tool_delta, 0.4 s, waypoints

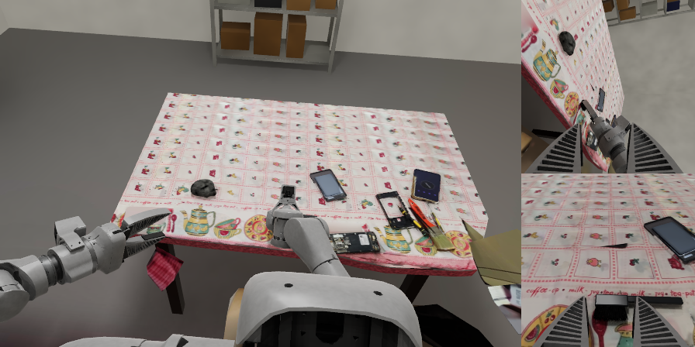R 107 955 798, 6 71 70, 100 0 -9, 61. L -200 726 568, 64 33 69, 26 -94 21, 60. Camera 988, 3 70 71, 100 -4 0

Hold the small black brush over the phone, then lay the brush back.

R495501509499500500501 L500500500500500500502
